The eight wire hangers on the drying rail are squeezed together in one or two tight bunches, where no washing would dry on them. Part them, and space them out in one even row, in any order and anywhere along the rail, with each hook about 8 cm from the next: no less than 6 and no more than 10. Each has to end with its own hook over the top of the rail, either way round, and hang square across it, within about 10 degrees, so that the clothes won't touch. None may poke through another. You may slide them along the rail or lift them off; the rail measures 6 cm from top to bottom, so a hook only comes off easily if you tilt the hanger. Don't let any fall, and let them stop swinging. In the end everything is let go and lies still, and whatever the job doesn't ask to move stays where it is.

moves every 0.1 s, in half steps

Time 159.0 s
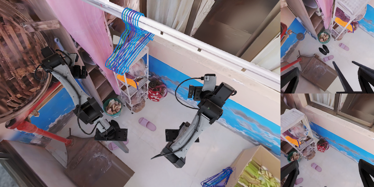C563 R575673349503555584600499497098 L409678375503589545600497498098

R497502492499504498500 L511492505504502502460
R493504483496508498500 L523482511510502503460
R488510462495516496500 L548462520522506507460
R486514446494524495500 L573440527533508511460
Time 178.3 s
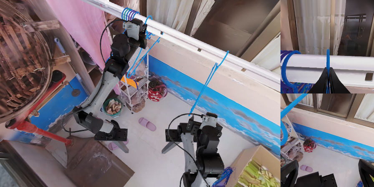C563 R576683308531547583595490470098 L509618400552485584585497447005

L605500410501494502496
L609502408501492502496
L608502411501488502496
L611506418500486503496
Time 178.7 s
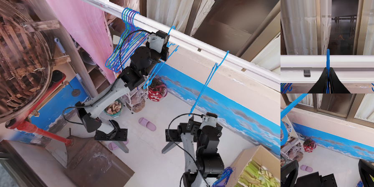C563 R576683308531547583595490470098 L533617381557484580581498442005

L612504420500484503496
L611502418500484503496
L595500427498484501496
L579504439498486501496
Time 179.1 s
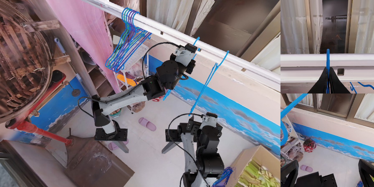C563 R576683308531547583595490470098 L556618365557484580581499442005

L551502458498486501496
L535500470500488500496
L517498483501492502496
L509500491501494502496
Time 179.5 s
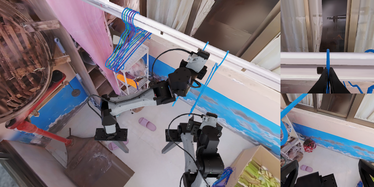C563 R576683308531547583595490470098 L563619360554484583584499445005

L500498497501496502526
L497498500500498500526
L499498498500498500516
hold
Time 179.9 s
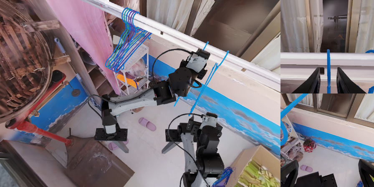C563 R576683308531547583595490470098 L563618360553484583584499446029

hold
hold
hold
L502502496
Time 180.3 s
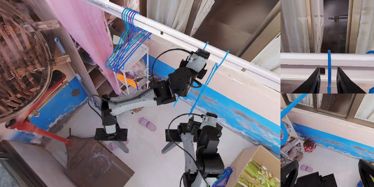C563 R576683308531547583595490470098 L563618360552484584585499447029

L503502498
hold
hold
hold
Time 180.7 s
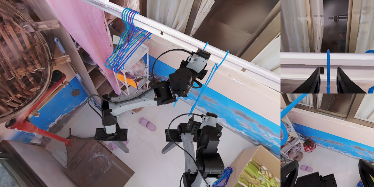C563 R576683308531547583595490470098 L563618360552484584585500447029

hold
hold
L493500490500500500514
L486500480500500500514
L467502482500500500507
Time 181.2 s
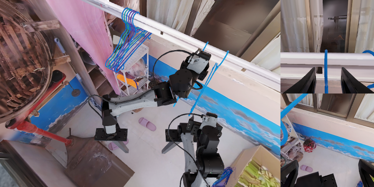C563 R576683308531547583595490470098 L563618358553484583584499446043

L446504489
L408498512500498500471
L382490530500498497471
L355488554500498497486
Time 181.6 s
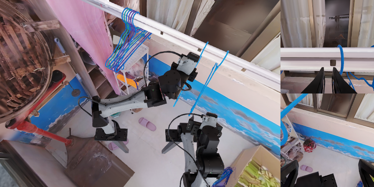C563 R576683308531547583595490470098 L550618360552484584585501448015

L343494572
L346504577
L357508575499508498500
L370514576497510500500
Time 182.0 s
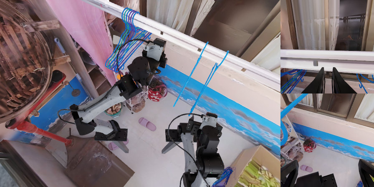C563 R576683308531547583595490470098 L521616376545483588589500455015

L380518576497514500500
L386522578497516500500
L393524581496520501500
L417526574493522500500
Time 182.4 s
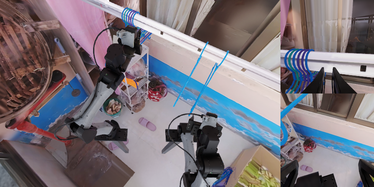C563 R576683308531547583595490470098 L498615391540481590591500459015

L442528566491524501500
L478528555491524501500
L494514546494520499500
L505496521499516496500
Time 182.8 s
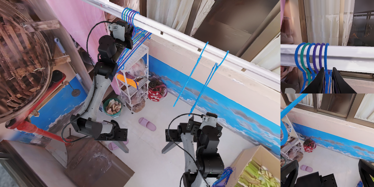C563 R576683308531547583595490470098 L489620404546486588589499453015

L503488508502510496500
L499490498502506496500
L495492496
L492494496
